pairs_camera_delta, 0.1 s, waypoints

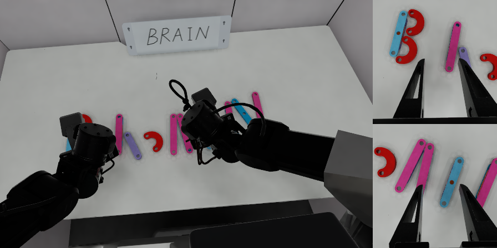R 43 4 642, -30 -22 93, 87 -45 18, 43. L -228 46 610, -21 -38 90, 96 -27 11, 40. Camera 712, 0 -40 -91

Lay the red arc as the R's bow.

R: position x=+73 y=-1 z=-11 rotation rx=+2.8 ry=+0.5 rz=+5.8 grip=-5 | L: position x=+49 y=-15 z=+14 rotation rx=-3.0 ry=-1.0 rz=-3.5 grip=+1
